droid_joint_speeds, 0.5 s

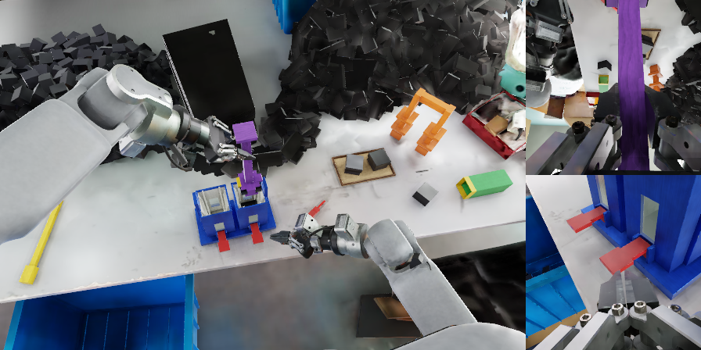R joints -72 68 27 118 -4 -35 -52, 411 -51 61, 46 70 -54, 83 -56 -1, 5. L joints 115 62 -78 -83 96 -11 -56, 510 -28 321, -6 -69 -72, 100 -7 -1, 18. Camera 119 69 941, 47 -15 -87, -30 -95 0

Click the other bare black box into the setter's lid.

[-0.36, -0.15, 0.68, -0.07, 0.29, 0.26, -0.18, 0.50, 0.00, 0.00, 0.00, 0.00, 0.00, 0.00, 0.00, 0.96]
